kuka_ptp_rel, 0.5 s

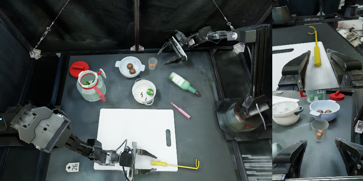R joints -73 41 7 76 80 -138, 339 -138 51, -37 89 -28, 92 38 0, 62. L joints -27 41 29 -22 -67 9, -183 -57 37, -13 -99 -9, -99 13 -1, 36. Camera -223 11 811, 44 0 -90, -3 -100 -1

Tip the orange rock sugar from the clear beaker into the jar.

R: GRIP(63.2)
L: PTP_REL {A1 -0.61, A2 -4.85, A3 3.02, A4 -0.98, A5 1.66, A6 0.99}
L: GRIP(36.5)
